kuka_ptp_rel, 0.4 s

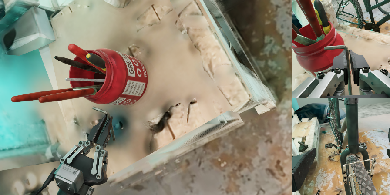R joints -100 62 72 132 41 -32 -25, 423 -333 230, 92 26 -28, 26 -97 -3, 100. L joints 114 -36 -61 -121 -43 9 8, 446 366 142, 89 -22 -39, -32 -93 -20, 6. Camera 457 -8 689, 5 47 -88, 1 -88 -47

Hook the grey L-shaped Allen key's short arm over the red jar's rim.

L: PTP_REL {A1 -11.22, A2 -6.53, A3 15.96, A4 2.96, A5 7.32, A6 -13.06, A7 -10.26}
L: GRIP(0.0)
